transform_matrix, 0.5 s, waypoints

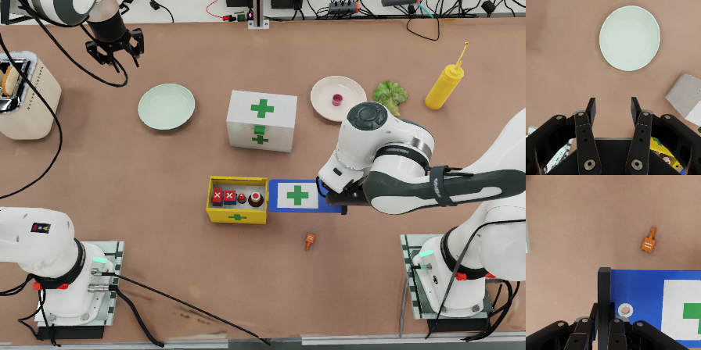R 146 -218 173, -3 -7 -100, 7 99 -7, 14. L 468 355 329, 0 0 -100, 33 -94 0, 49. Camera -231 7 1070, 44 -1 -90, -3 -100 0
right matrix: -0.997 0.071 -0.027 0.146 0.072 0.995 -0.071 -0.218 0.021 -0.073 -0.997 0.173; gripper: 0.014
left matrix: 0.944 0.331 0.003 0.468 0.331 -0.944 -0.003 0.355 0.002 0.004 -1.000 0.329; gripper: 0.049

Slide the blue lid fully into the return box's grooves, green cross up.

right matrix: -0.999 0.053 -0.002 0.160 0.053 0.998 -0.032 -0.234 0.000 -0.032 -0.999 0.161; gripper: 0.000
left matrix: 0.944 0.330 0.003 0.468 0.330 -0.944 -0.003 0.356 0.002 0.004 -1.000 0.329; gripper: 0.050
